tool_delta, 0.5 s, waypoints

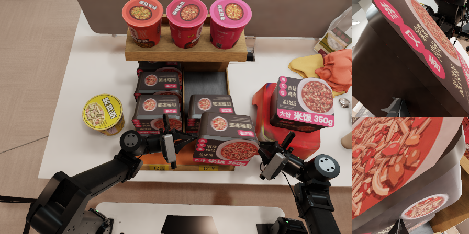R 235 661 195, -81 8 58, 38 -67 64, 0. L 54 659 211, 99 -10 13, 16 50 -85, 0. Camera 873, 0 92 39, 100 0 0

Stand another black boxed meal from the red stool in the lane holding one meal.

R502487508501502492500 L491511497501497506500
